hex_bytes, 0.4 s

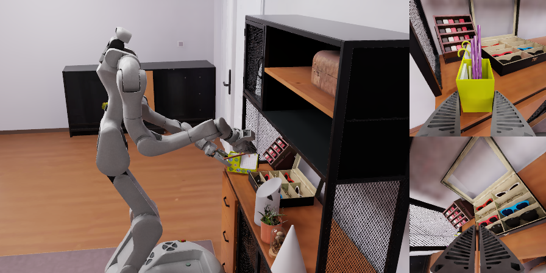R 251 772 1901, 59 58 56, -3 71 -71, 6. L 153 977 2233, 82 52 -23, -27 1 -96, 73. Base. Camera 1039, 0 34 94, 100 0 0

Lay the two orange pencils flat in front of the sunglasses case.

83B93A8647257D18AFFFF7928038567FE805808B9E800800800
